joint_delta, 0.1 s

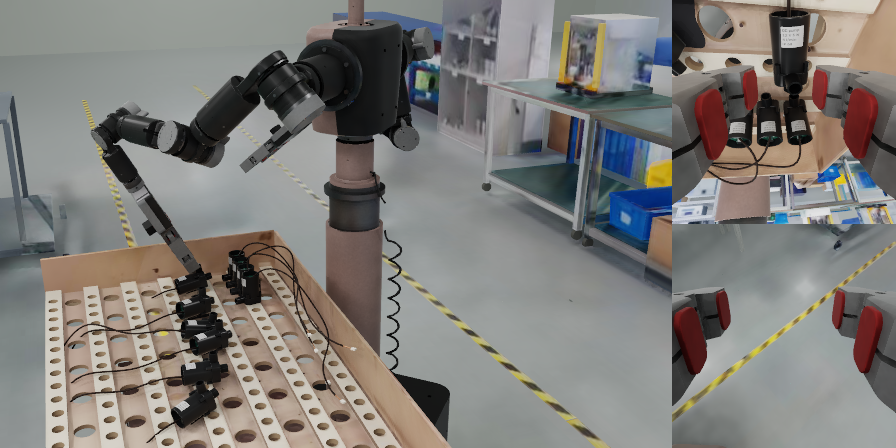R joints -103 88 -121 132 -26 -75 -158, 537 -404 193, 76 1 -65, 2 -100 1, 106. L joints -137 -88 125 -46 -54 93 -70, 379 237 98, -26 -40 -88, 72 -68 9, 60. Torso joints 73. Base. Camera -722 1819 896, 37 -86 -34, -92 -39 0

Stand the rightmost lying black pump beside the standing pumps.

R496500502495500502500501 L554529489409513491474499 T505 B500500500
